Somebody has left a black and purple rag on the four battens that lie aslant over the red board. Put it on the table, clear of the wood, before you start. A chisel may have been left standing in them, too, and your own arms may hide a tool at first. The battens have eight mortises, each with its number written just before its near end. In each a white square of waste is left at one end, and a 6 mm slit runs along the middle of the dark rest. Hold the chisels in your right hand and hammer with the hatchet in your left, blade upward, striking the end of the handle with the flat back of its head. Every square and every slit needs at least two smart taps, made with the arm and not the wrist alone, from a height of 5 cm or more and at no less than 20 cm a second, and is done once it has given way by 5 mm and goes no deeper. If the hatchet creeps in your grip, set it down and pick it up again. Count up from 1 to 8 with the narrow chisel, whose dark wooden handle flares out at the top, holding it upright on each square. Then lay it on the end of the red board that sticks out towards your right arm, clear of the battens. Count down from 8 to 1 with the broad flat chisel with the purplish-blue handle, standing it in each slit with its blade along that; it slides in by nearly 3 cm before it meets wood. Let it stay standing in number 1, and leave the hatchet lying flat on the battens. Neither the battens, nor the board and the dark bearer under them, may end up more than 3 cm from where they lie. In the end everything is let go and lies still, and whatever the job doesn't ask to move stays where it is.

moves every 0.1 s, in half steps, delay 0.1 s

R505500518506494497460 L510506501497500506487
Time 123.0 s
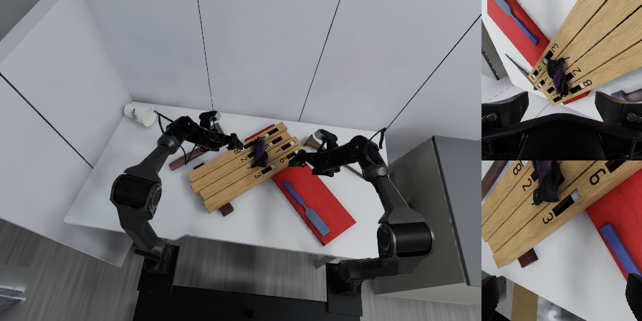C563 R555719355446583517584554501100 L497724376562577517422557525100

R510500536511488491460 L520510505493500510487
R524494590530466479469 L547524513490496532494
R539488636548448468487 L570536521488492549500
R545488658556440462500 L583542530497480560500
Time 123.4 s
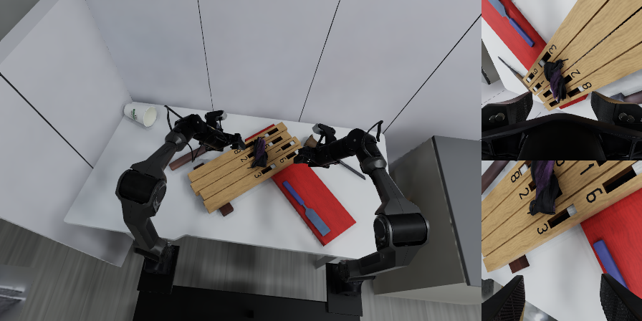C563 R557720364450584519586548514057 L501727378553583514416550522088

R547488662558438461500 L582544537507470563500
R535490619544454470500 L585538543518458552500
R523490575530468479500 L590530547527452541500
R513492533515484489500 L570518537525460523500
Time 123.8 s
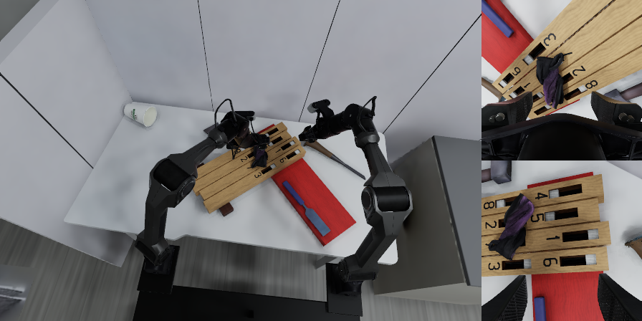C563 R563720388458586529583524550055 L516736384520595523402518509088

R508490515508492494500 L549508523517470511500
R506490505506496497500 L522498512510484504500
R504492504 L509492505506492500500
R504492504 L504490501
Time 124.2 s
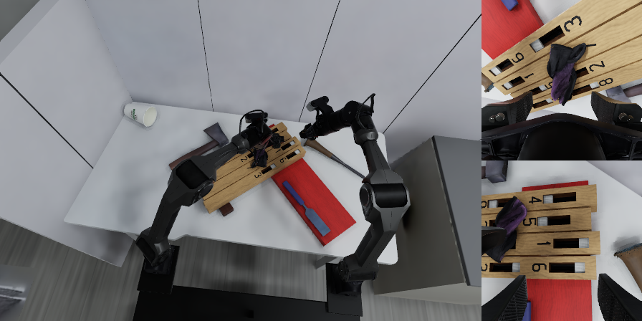C563 R563720391459586530581520555055 L524739388508594533401511495088

R504490504 L506490500
R504492504 L506490500
R504494501 L506490500
R503496500 L506492500
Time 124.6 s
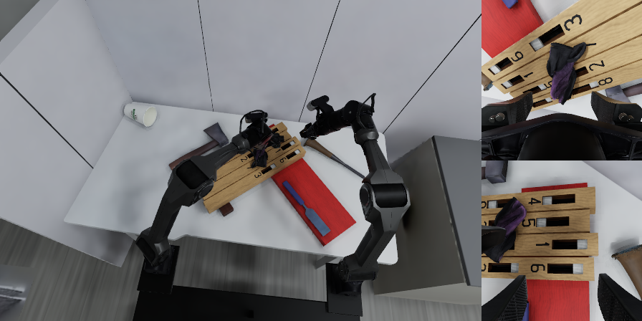C563 R564719391459586531581519556055 L524739388508594534401510494088

L503494500
L500494500
L500496500
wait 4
L500504500
L500510500
L500536500
L499562501
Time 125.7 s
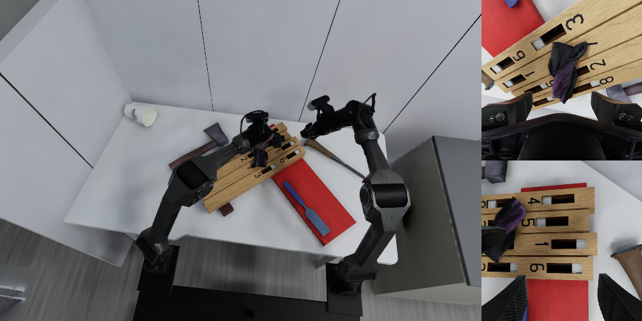C563 R564719391459586531581518556055 L524739388508593535401511494088

L500578503
L502584504
L500568503
L500548503
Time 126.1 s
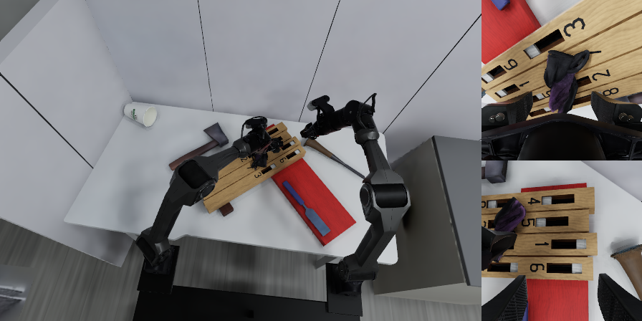C563 R564719391459586531581518556055 L524748388508593535401511494088

L499530501
L497520503
L497518500
L497518500
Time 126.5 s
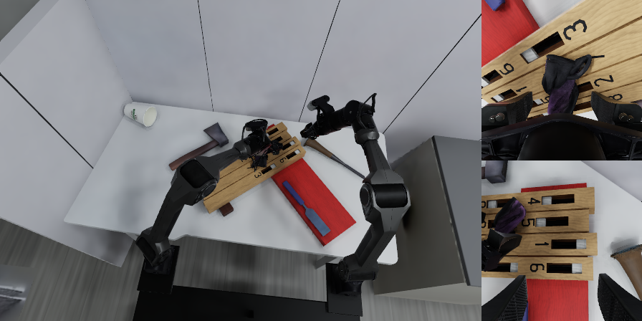C563 R564719391459586531581518556055 L525751388509593535401511494088

L496518502
L496518502
L496516502
L496510502
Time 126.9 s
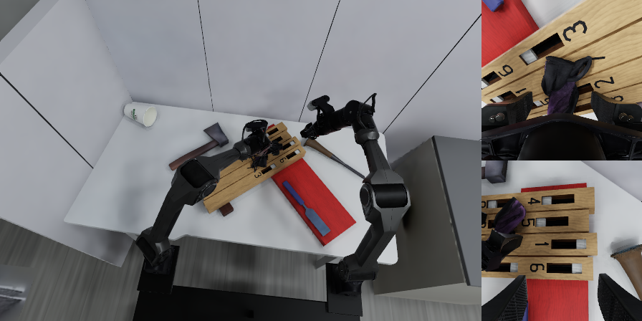C563 R564719391459586531581518556055 L525752388509593535401511495088

L497504500
L499502501
hold
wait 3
R509512502498498496500 L501498499500500500460
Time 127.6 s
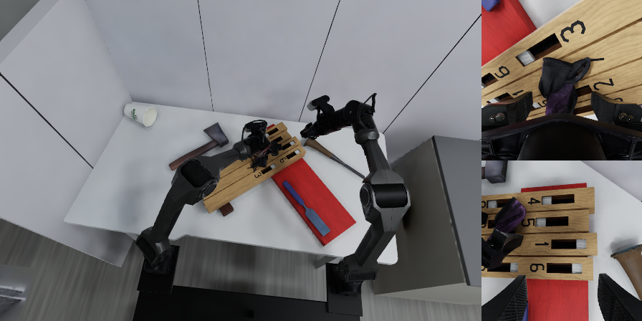C563 R564719391459586531581518556055 L524753388508593535401511494088

R520524505498496490500 L500498500500500500460
R557564512493486472500 L500500500500500500460
R590602517488478457500 L500500500500500500460
R617630517482472446500 L499500499499500501462
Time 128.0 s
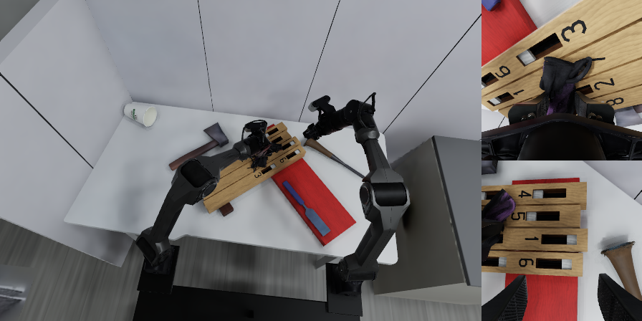C563 R569722392465589529579512560055 L525753388509593535401511495030

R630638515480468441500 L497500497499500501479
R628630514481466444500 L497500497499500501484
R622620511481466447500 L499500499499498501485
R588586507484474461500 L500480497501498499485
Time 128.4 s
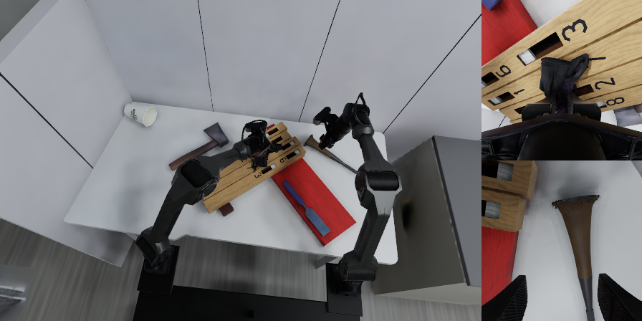C563 R589743395491598516568495573055 L525753388509593535401512495016

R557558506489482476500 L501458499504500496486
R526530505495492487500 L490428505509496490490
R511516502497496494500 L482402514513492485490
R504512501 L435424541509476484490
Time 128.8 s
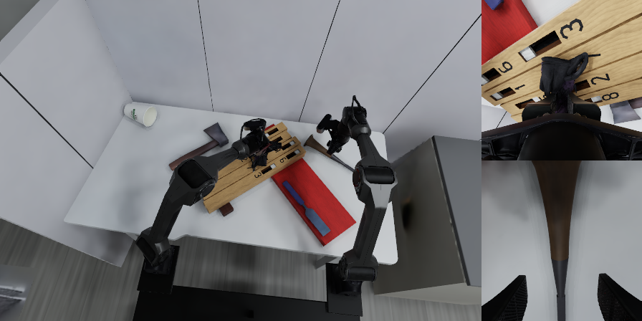C563 R598751396503599510560490579055 L523748388510593537401513494016

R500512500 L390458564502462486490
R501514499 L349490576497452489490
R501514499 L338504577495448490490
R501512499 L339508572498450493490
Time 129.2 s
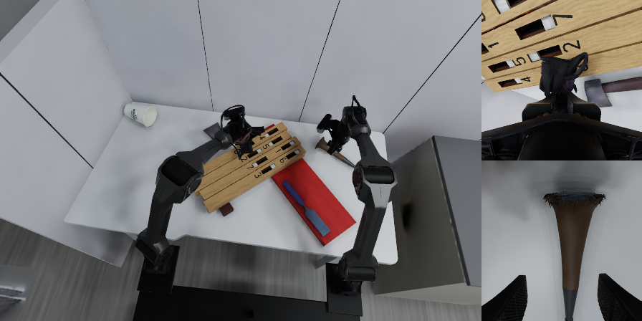C563 R599752396503599510560490580055 L504742398505592539405517473015

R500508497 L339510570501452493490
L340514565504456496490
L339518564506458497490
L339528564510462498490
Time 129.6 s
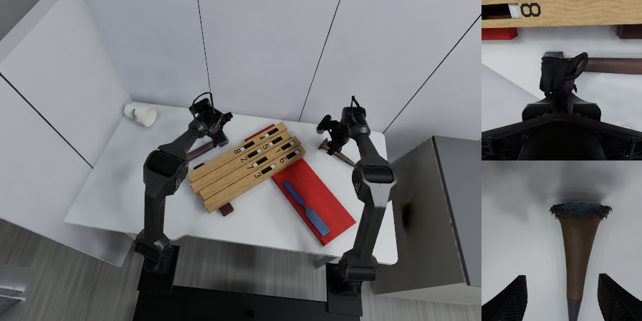C563 R599753396504600509559491580055 L475745409495593537416517448015

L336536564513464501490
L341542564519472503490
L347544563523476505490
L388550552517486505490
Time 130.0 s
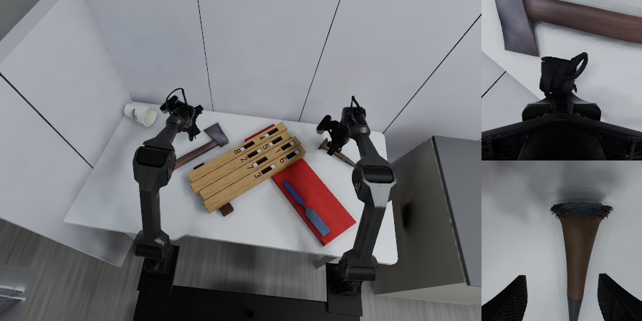C563 R599753396504600509559491580055 L447752419486591540429519432015

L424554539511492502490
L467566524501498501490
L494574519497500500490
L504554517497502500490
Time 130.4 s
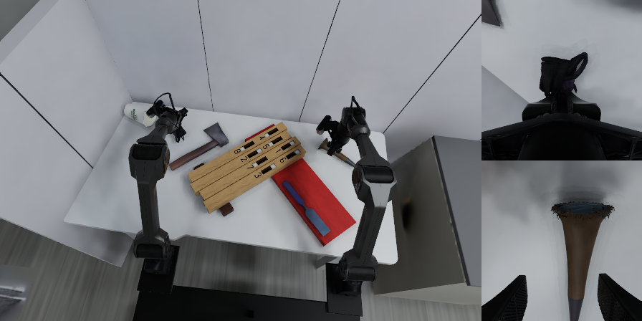C563 R599753395504600509559491580055 L433764422481590540433518428015

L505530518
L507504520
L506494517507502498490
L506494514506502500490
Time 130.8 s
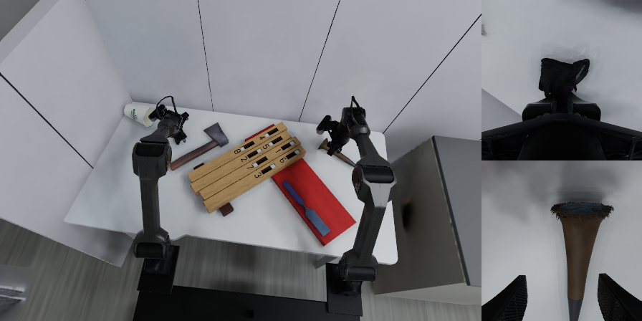C563 R599753395504600509559491580055 L433771423481591537433516428015

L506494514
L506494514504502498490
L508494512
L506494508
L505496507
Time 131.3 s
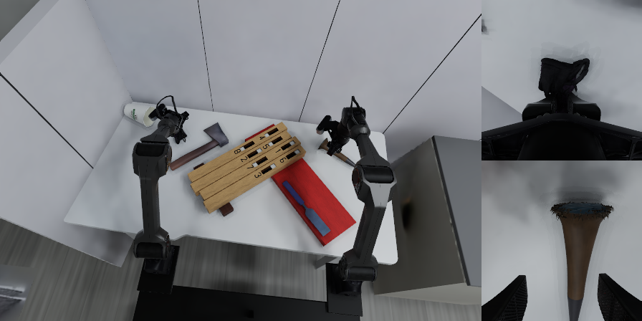C563 R599753395504600509559491580055 L433770424481591538432516428015

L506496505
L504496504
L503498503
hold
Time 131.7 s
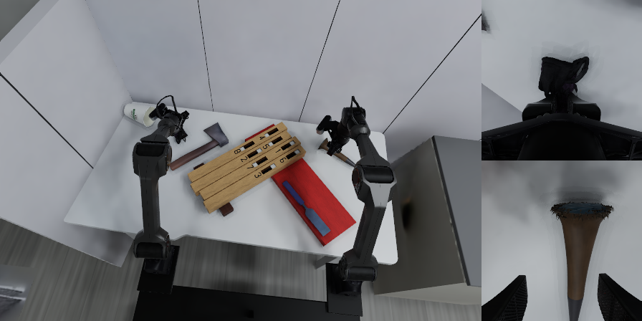C563 R599753395504600509559491580055 L434770424482590539432517428015

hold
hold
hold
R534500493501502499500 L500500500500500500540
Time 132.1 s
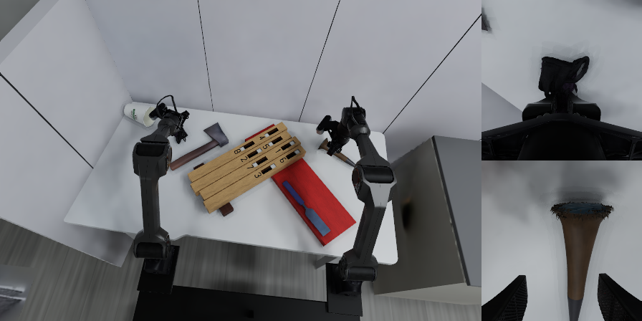C563 R599753395504600509559491580055 L434770424482590539432517429015

R567500486500504497500 L500500500500500500540
R588498480500506497500 L501500499500500500540
R594494477501506496500 L501500499500500500527
R562492486 L499490499503500500513
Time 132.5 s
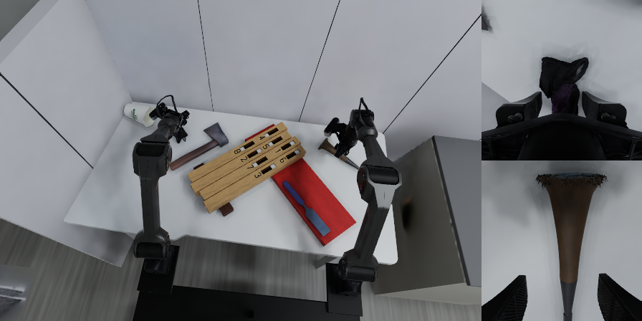C563 R608754393505600508561491578055 L434770425482590539432517429064

R531492493 L499478499
R508494500 L501436496510502501500
R503494500 L502398491514504502500
R499494501 L516406479503532511500
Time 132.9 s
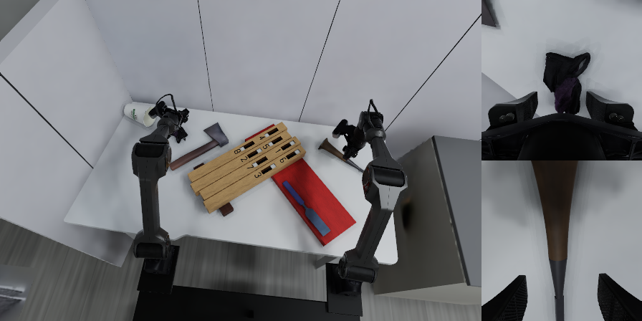C563 R614754391506600508562490578055 L434765425482589542432520430072

R499494501 L530434470491556519500
R499494501 L547472454478580524500
R500496500 L558496442470590524500
L567506439473598518500
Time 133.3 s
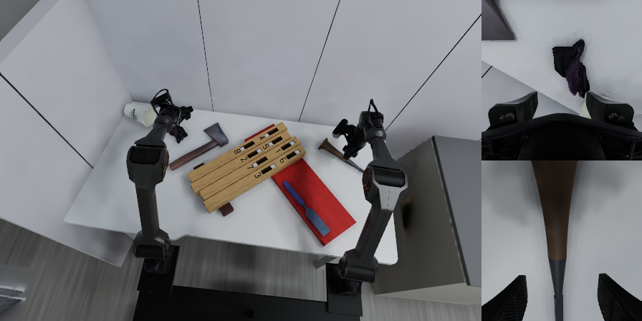C563 R614753392506599509562490578055 L440753422489588546411512455072

L574506440478598512500
L577508443486598506500
L578508444492598503500
L578508444499600501500
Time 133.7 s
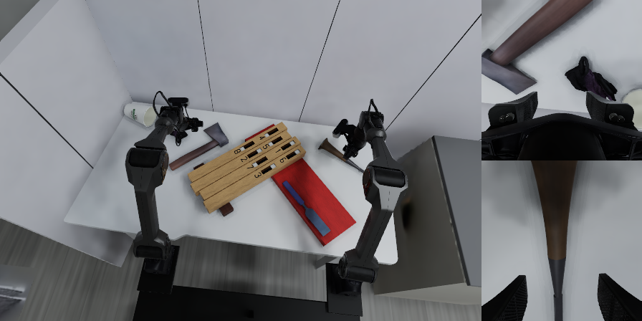C563 R614753392506599509562489578055 L452754414507592538400504509072

L578508444501600501500
L573510444504600501500
L567510442507600501500
L549510450506576500500
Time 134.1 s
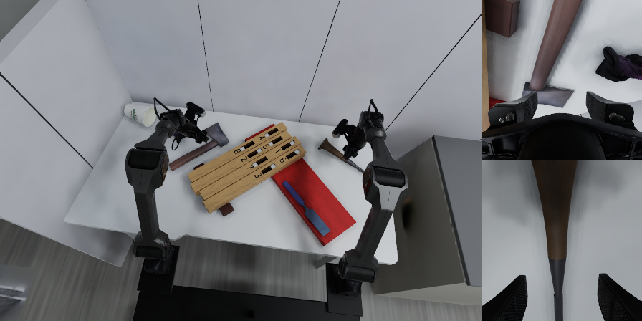C563 R614753391506599509562490578055 L464755407526592531421502561072

L534506460503552500500
L517502472500526500500
L508502480497512500500
L504500484
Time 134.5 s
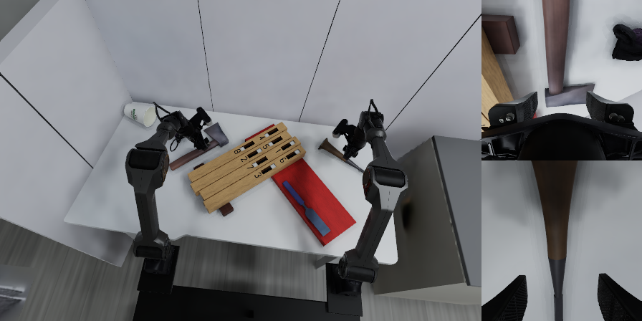C563 R614753391506599509562490578055 L469756404533590527442498581072

L504500484
L504500484
L504500484
L504500487
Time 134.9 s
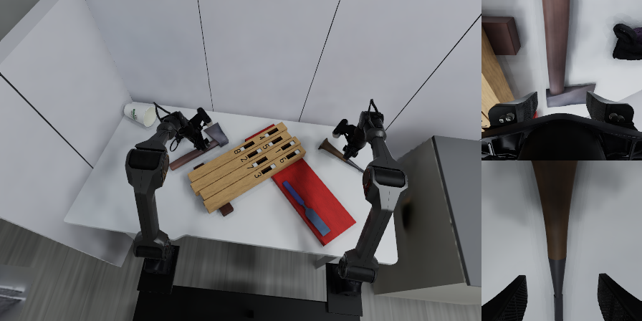C563 R614753391506599509562490578055 L469756403533591526442498582072

L502500491
L501500496
hold
hold
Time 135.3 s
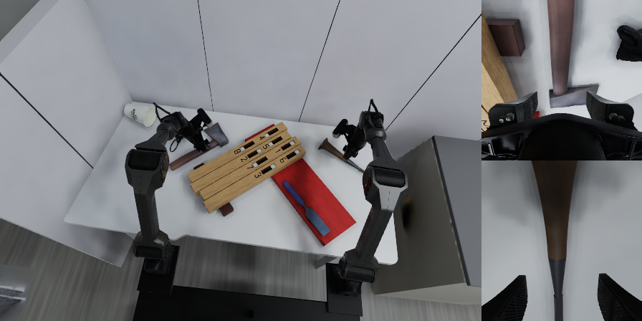C563 R614753391506599509562490578055 L469756402534591525443499582072

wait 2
R499510501499500501500 L500508500
R499518501496500502500 L500516500
R499546501492500503500 L499542501
R499574501486500503500 L499568504
R500588503483500504500 L497584506
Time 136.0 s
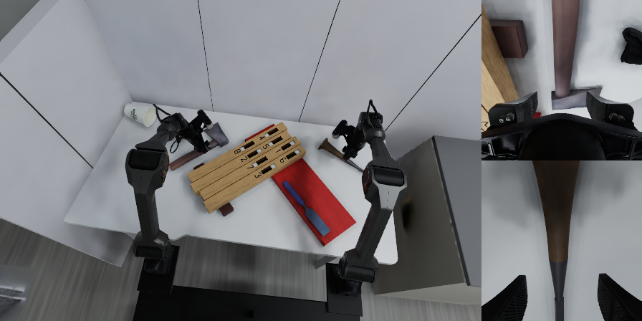C563 R614756391506600506562492578055 L470759401535591523443501582072

R499590504486500503500 L496588507
R499566504489500503500 L496566507
R499542504493500502500 L496544507
R499520504 L496524507
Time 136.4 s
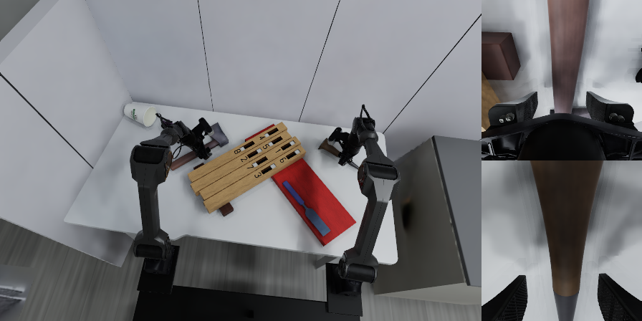C563 R614769391504600498561499579055 L470770401535591523443502582072

R499510504 L497514506
R500506503 L496512504
R499506501 L496512504
R499506501 L496512504
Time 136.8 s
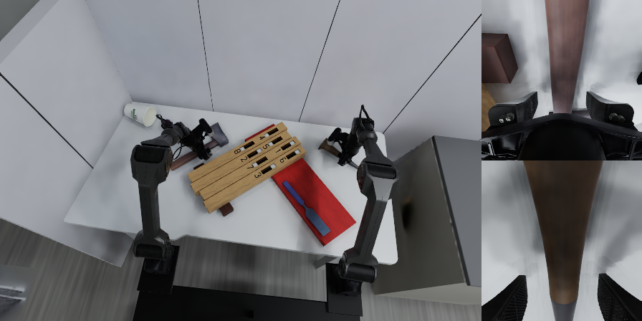C563 R614770391504600498561499579055 L470771401535591523443501582072

R499506501 L496512504
R499506501 L497508503
R497504500 L499504501
hold
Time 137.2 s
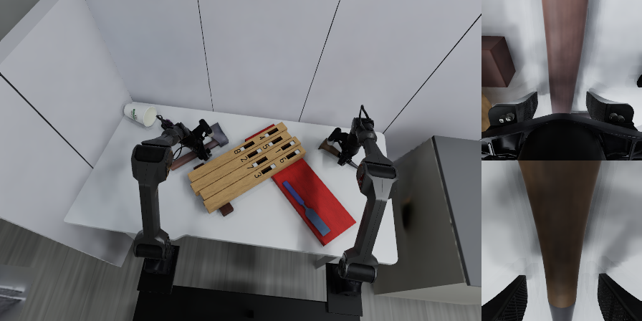C563 R614771392504600498561499579055 L470772401534591524443500582072

hold
hold
hold
R499500499500500500460
R499500499500500500460
